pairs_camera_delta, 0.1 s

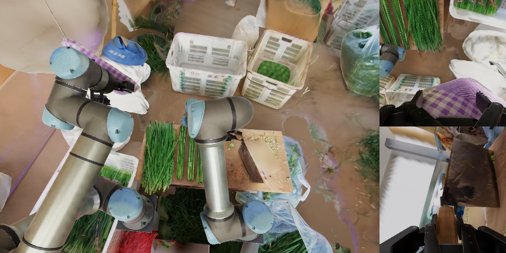R 263 50 1071, 92 30 -24, -5 71 70, 34. L -274 -143 775, 3 2 100, -100 -7 3, 88. Camera 1028, 1 -52 -85

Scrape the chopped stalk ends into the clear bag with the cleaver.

R: position x=+34 y=-8 z=+4 rotation rx=+0.1 ry=-0.1 rz=+0.0 grip=-33
